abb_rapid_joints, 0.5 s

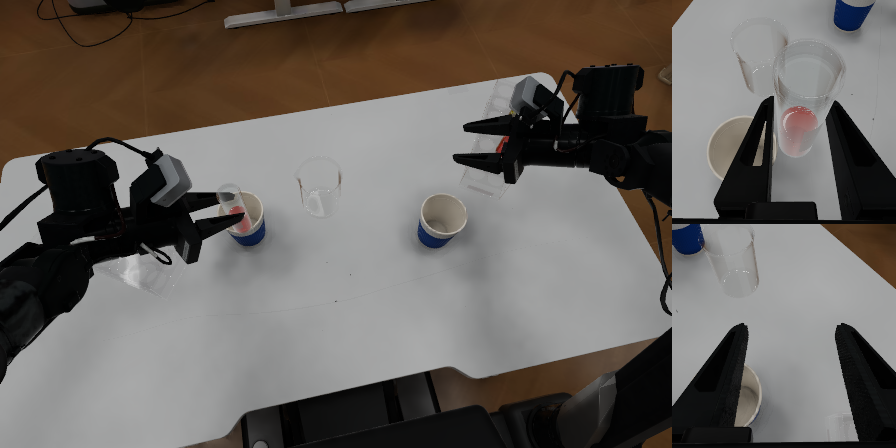R joints -7 104 -73 10 54 -38, 415 -253 200, 51 75 -43, 82 -57 0, 52. L joints -14 104 -71 5 -50 33, 372 106 207, 29 -86 -43, -95 -31 -1, 28. Camera 91 16 702, 42 -9 -90, -20 -98 0
T_ROB_R: MoveAbsJ [-7.0,104.2,-73.1,10.4,53.6,-38.3], vmax, fine, tool0;
T_ROB_R: g_MoveTo 52.4;
T_ROB_L: MoveAbsJ [-14.4,104.4,-71.4,4.6,-49.9,32.7], vmax, fine, tool0;
T_ROB_L: g_MoveTo 28.3;

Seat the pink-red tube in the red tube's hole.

T_ROB_R: MoveAbsJ [2.7,107.5,-86.9,26.3,56.9,-45.2], vmax, fine, tool0;
T_ROB_R: g_MoveTo 53.2;
T_ROB_L: MoveAbsJ [-18.2,110.7,-82.5,13.0,-53.1,37.4], vmax, fine, tool0;
T_ROB_L: g_MoveTo 0.0;
